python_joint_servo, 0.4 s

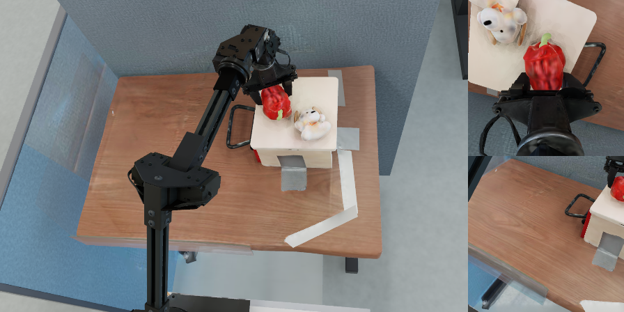R joints -12 41 -37 0 84 -35, 441 -98 125, -2 -1 -100, -38 92 0, 44. Camera 22 -249 770, 39 27 -88, 19 -96 -21
arm.servo_j([-0.215, 0.716, -0.644, 0.004, 1.468, -0.617])
arm.gripper.move(0.044)

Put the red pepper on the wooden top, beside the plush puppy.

arm.servo_j([-0.202, 0.724, -0.685, 0.003, 1.499, -0.605])
arm.gripper.move(0.051)
